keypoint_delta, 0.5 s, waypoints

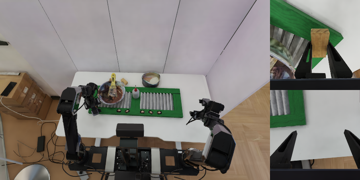R 386 869 363, 8 82 57, 99 0 -13, 97. L -319 983 462, 1 100 1, -90 1 -44, 29. Camera 1054, -2 85 53, 100 2 0

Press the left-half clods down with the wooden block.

R500500500496500500505500499 L470532521527499509474499485
